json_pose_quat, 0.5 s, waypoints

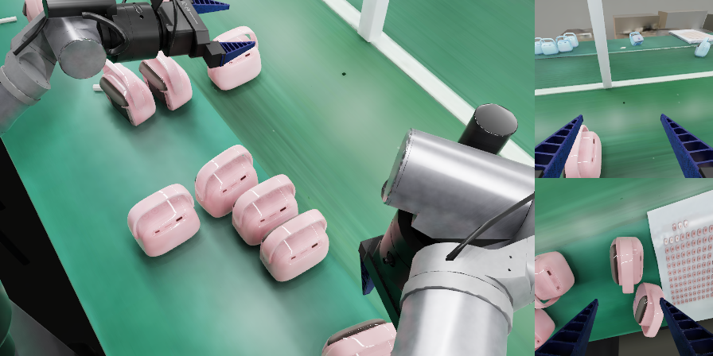R 395 -313 198, -1 0 -100, -30 -95 1, 79. L 540 214 232, 96 -15 -23, -17 -99 -3, 103. Camera 162 -388 819, 33 44 -83, 80 -59 0
{"right": {"position": [0.395, -0.313, 0.198], "rotation": [0.003, 0.988, -0.154, -0.004], "gripper": 0.079}, "left": {"position": [0.540, 0.214, 0.232], "rotation": [0.038, 0.782, -0.076, 0.618], "gripper": 0.103}}

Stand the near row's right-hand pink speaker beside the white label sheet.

{"right": {"position": [0.396, -0.312, 0.203], "rotation": [0.002, 0.988, -0.154, -0.002], "gripper": 0.080}}
